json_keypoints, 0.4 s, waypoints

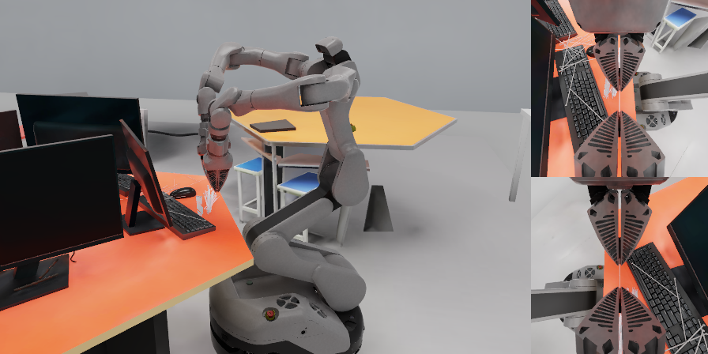R 316 42 127, 1 37 -93, 100 -4 0, 1. L 319 117 138, -1 -37 -93, -100 4 0, 1. Base. Camera 621 1833 814, -26 -90 -34, -96 27 0
{"right": {"points": [314.4, -3.4, 238.0, 305.4, 41.9, 126.8, 326.3, 41.2, 126.8]}, "left": {"points": [320.3, 160.9, 249.8, 308.3, 117.0, 138.3, 329.3, 116.2, 138.3]}, "base": [0.0, 0.0, 0.000]}

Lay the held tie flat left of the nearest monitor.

{"right": {"points": [313.8, -3.3, 238.0, 296.6, 42.5, 126.9, 333.2, 41.2, 126.7]}, "left": {"points": [319.9, 160.7, 248.4, 308.6, 117.3, 136.7, 328.6, 116.5, 136.7]}, "base": [-0.2, 0.5, -0.001]}
